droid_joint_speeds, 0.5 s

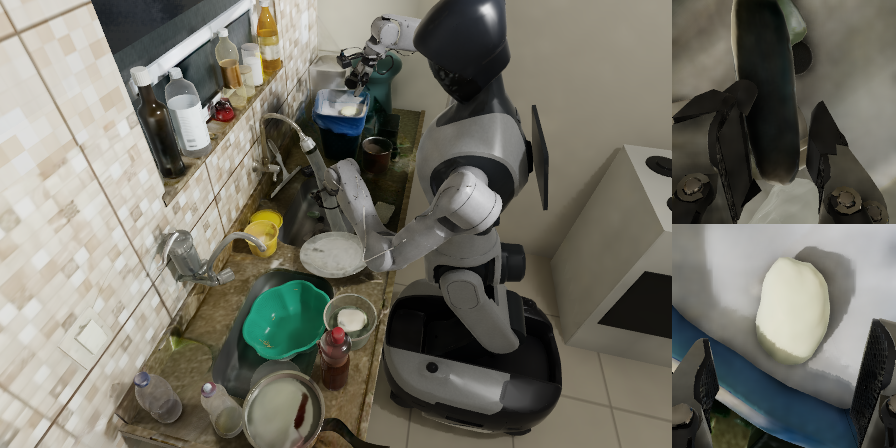R joints 98 -21 -85 -90 22 -31 67, 429 -457 407, 40 27 -88, 56 -83 0, 67. L joints 47 -89 -40 -86 64 14 -73, 455 -85 141, 40 -35 -85, -62 -79 4, 22. Camera 136 983 1129, 17 -69 -71, -97 -25 1

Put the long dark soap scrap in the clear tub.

[0.01, -0.04, -0.05, 0.00, 0.02, -0.01, -0.03, 0.43, -0.01, 0.33, -0.08, -0.34, -0.23, -0.02, -0.09, 1.00]
